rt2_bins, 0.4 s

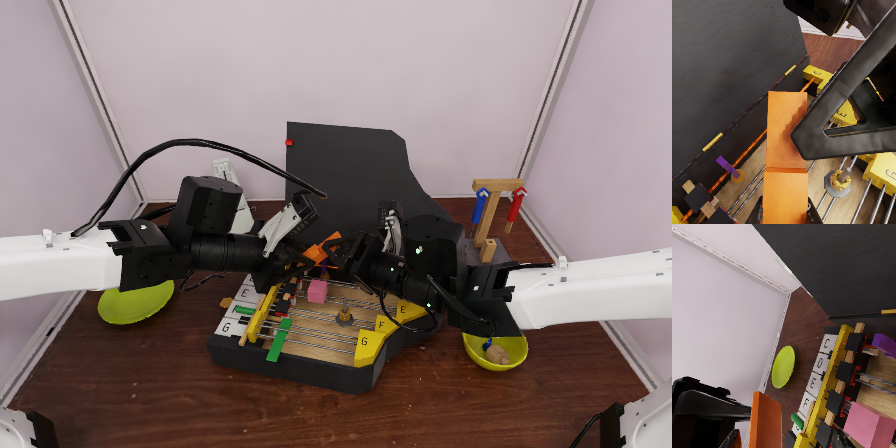R 267 -12 227, 64 73 -22, 25 -47 -85, 50. L 263 39 219, 37 -80 -48, -92 -38 -8, 21. Camera -163 -8 630, 78 -1 -62, -2 -100 -1

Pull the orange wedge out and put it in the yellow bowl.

0 133 133 126 128 127 128 118 128 128 128 128 128 128 255
